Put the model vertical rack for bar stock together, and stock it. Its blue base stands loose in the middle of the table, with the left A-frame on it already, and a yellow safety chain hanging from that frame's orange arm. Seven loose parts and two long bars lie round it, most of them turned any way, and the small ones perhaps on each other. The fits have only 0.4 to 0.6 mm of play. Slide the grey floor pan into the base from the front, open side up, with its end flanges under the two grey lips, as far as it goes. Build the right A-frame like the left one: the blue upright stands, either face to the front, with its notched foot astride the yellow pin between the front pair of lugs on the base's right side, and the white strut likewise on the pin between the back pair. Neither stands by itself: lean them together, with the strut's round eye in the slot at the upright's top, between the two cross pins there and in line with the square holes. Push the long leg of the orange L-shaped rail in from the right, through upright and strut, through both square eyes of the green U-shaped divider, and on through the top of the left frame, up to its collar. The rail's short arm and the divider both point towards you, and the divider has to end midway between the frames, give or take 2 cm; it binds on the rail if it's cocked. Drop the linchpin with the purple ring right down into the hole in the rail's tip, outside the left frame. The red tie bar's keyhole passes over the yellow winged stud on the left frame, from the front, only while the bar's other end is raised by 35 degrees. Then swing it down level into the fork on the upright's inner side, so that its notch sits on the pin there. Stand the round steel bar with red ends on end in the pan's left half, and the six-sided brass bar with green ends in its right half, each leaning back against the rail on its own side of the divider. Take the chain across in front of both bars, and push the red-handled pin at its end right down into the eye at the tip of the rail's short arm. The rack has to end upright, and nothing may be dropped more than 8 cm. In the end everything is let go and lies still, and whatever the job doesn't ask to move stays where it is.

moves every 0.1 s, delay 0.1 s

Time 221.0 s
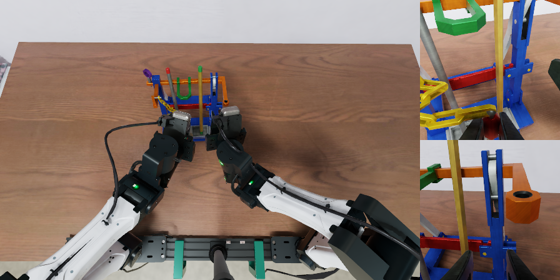C571 R509654325476520595597508523026 L488655316527543586596496472012

R528500479500479493500 L515473509498493499490
R525501478501477493500 L515474511498493499490
R525503477502476493500 L517474510498493500490
R523506477502477494500 L517475510499494499490
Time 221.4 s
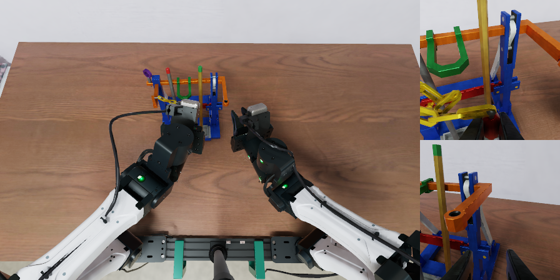C571 R520648323464517592593507535026 L493646318523545586597495476012

R523498476505474496500 L521471513499494499490
R526493476506472496500 L524470516498493499490
R527496473506470497500 L527473518499494499490
R519503469504469498500 L524479517501494498490
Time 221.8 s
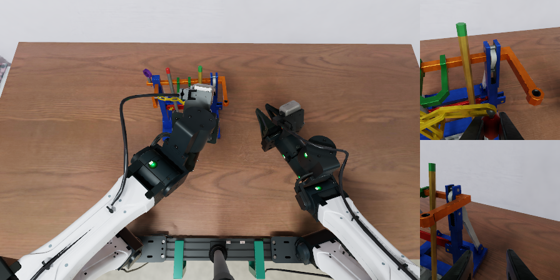C571 R538641322450509586587502550026 L501635321520548586598494480012

R510512468501470498500 L519489514501495499490
R497514471499476498500 L519496514501496499490
R488514476498482498500 L519500514501497499490
R487515482498488498500 L519501513501498499490
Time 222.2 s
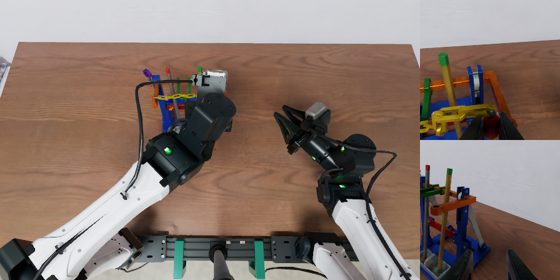C571 R545638317435506575575499566026 L508629325519546587598492483012

R492515487498493499500 L515501510
R495515490497496499500 L513503509
R497516491497497499500 L512504508
R498514493497498499500 L513506508
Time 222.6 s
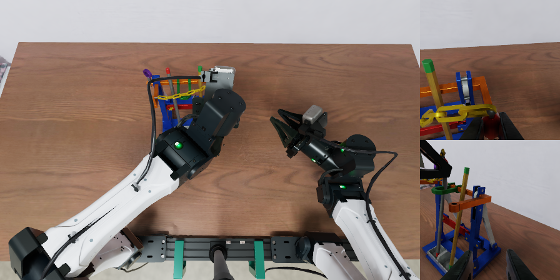C571 R543639315429506570571499571026 L511629327519545587598491483012

R499509496 L511506507
R500504498 L507507505
L505508504
L503512503500498502490
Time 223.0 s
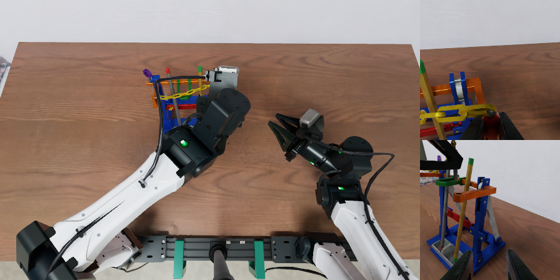C571 R543642314428508569569500572026 L513630328519545587598491483012

L502515502498498503490
L502515501498499503490
L503515502498499503490
L502515502498499503490
L503515502498499503490
L502515502498499503490
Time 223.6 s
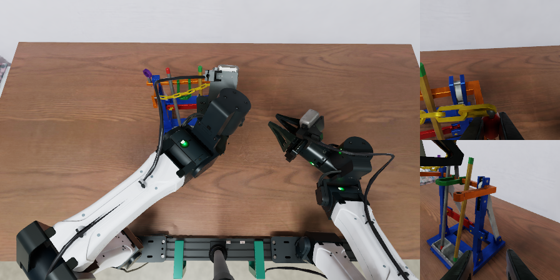C571 R543642313428508569569500572026 L513630328519544588598490484012

L502514501498499503490
L501510500
L500506500
L499504500
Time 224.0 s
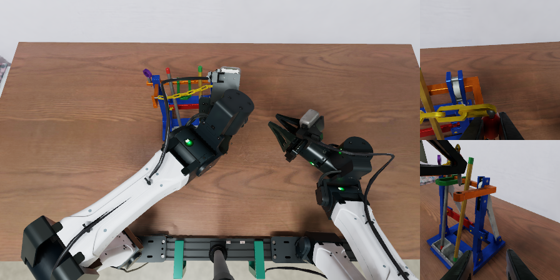C571 R543642313428508569569500572026 L514632329518546587598492484012

L499504500
L499503500
hold
hold
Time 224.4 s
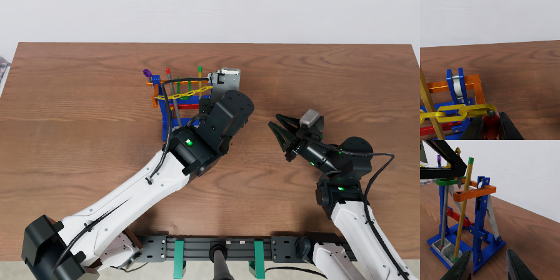C571 R543642313428508569569500572026 L514633329517546587599493485012

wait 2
L500501500
L500502499
L500502499499500501490
L500501499
L500502499
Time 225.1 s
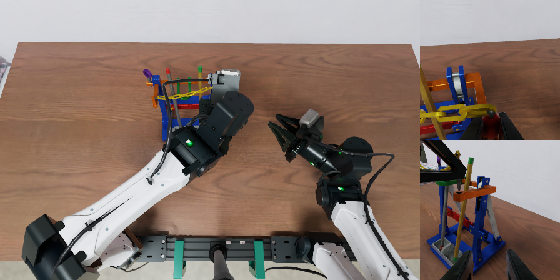C571 R543642313428508569569500572026 L514634329517547587599493485012

L499503499499501501490
L499505498
L499505498
L498505499499501501490
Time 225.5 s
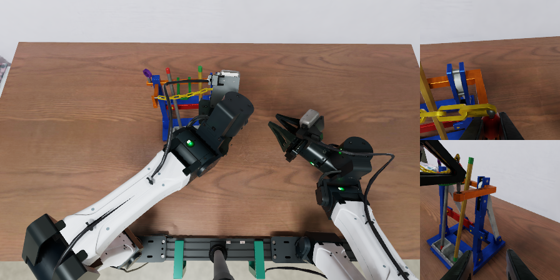C571 R543642313428508569569500572026 L513636328516548586599494485012

L498503501
L498503501
L499503500
hold
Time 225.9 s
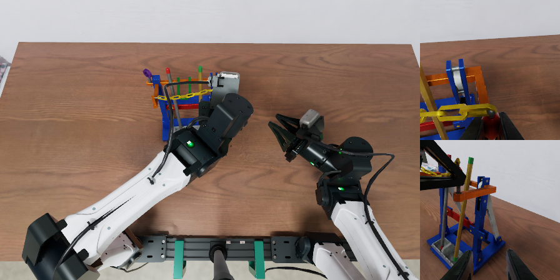C571 R543642313428508569569500572026 L513636328516548586599494485012

hold
hold
hold
hold
L499498500
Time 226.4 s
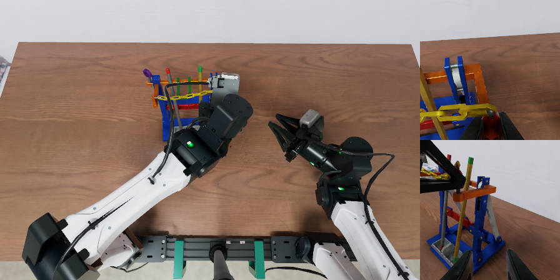C571 R543642313428508569569500572026 L513637328517549586599494484012

L499498500
L501501500
L502504499
L502504499
L502505499
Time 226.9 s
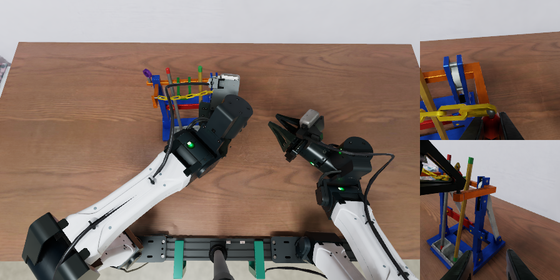C571 R543642313428508569569500572026 L513638328517549586598495484012

L502506498500500501490
L502507498
L502507498
L501506499
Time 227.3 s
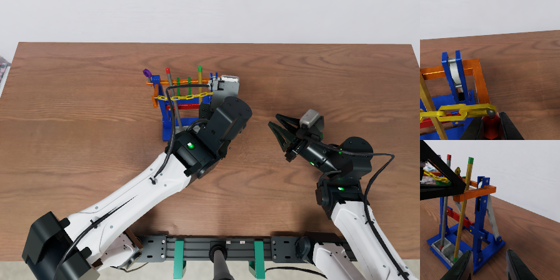C571 R543642313428508569569500572026 L513640328517549586598494483012

L501504499
L501504499
L500504499
L500504499
L500504499
L500503499
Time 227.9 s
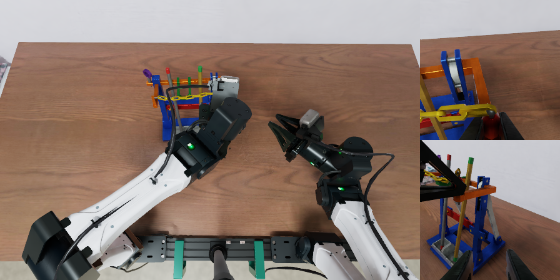C571 R543642313428508569569500572026 L514640328517548586598494483012

L500504500
L500504500
L500503500
L500503500
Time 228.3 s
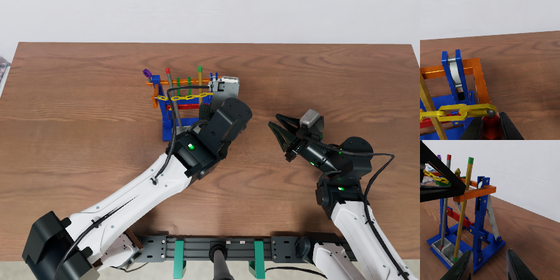C571 R543642313428508569569500572026 L514640328517548586599495484012

L500503500
L500503500
L500502500500500500517
L500501500500500500517
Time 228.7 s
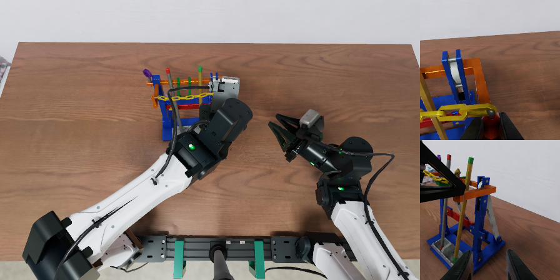C571 R543642313428508569569500572026 L513640328516548586599495484013

L500501499500500500513
L501493499
L498480492503500496500
L496470484504501495500
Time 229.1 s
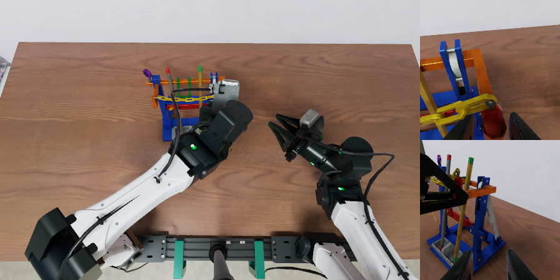C571 R543642313428508569569500572026 L513643327515550585599497484028

L495469479504500495500
L495467480504500494500
L495474483503499495500
L495480487502499495500
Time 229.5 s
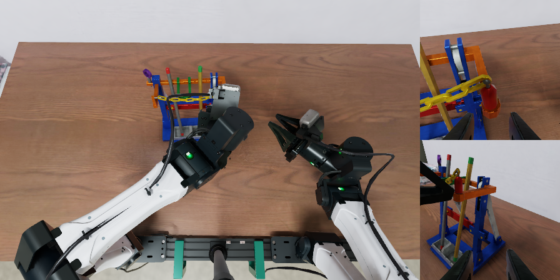C571 R543642313428508569569500572026 L513640322516550585598498483028

L496481488502499495500
L496481489502499495500
L496481489503499495500
L496481489503499495500
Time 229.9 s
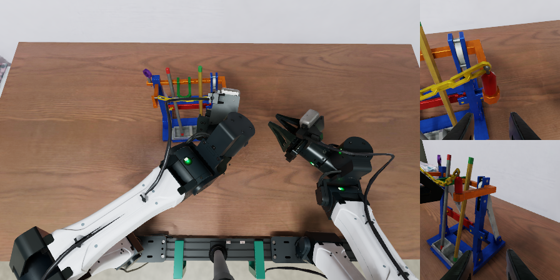C571 R543642313428508569569500572026 L512639319516551585598499483028

L496482490502499495500
L496482493502498495500
L497482496503498495500
L498482497503499494500
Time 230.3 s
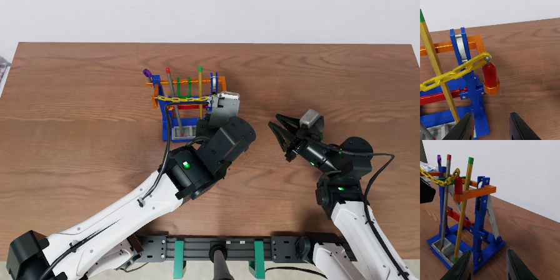C571 R543642313428508569569500572026 L512639316515551584599499483028

L498482498503499494500
L499482498503499494500
L498482498503499494500
L499483498503500495500
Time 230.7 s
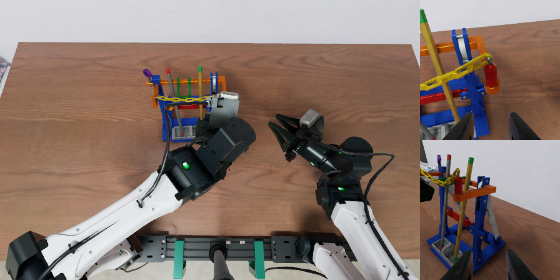C571 R543642313428508569569500572026 L511638316515551585599498484028

L500487499502500496500
L501493500
L502496501
L502496501
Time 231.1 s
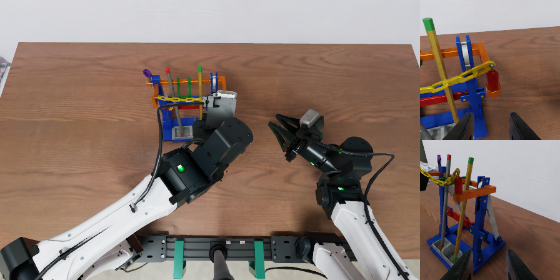C571 R543642313428508569569500572026 L511635316516549586599495484028

L502496501
L502497501
L502496501
L502497501
L502497501
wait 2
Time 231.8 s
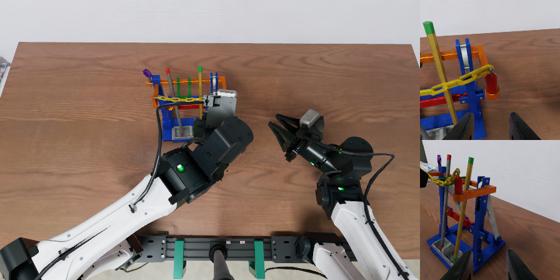C571 R543642313428508569569500572026 L511634316517548586599495484028

hold
hold
hold
hold
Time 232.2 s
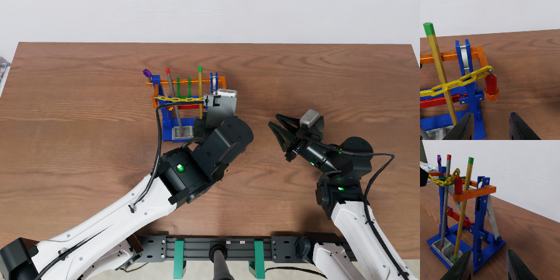C571 R543642313428508569569500572026 L511634316517548586599494484028

hold
hold
hold
hold
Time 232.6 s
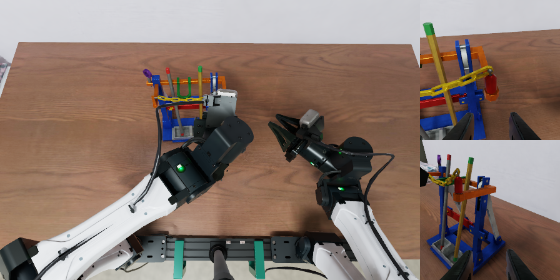C571 R543642313428508569569500572026 L511634316517548586599494484028

hold
hold
hold
hold
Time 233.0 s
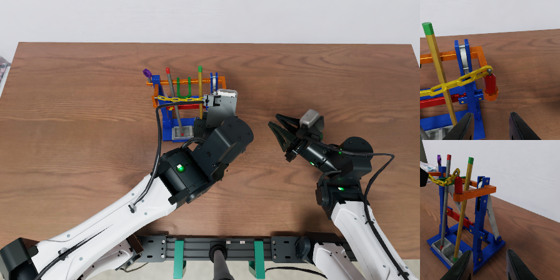C571 R543642313428508569569500572026 L511634316517548586598494484028

done
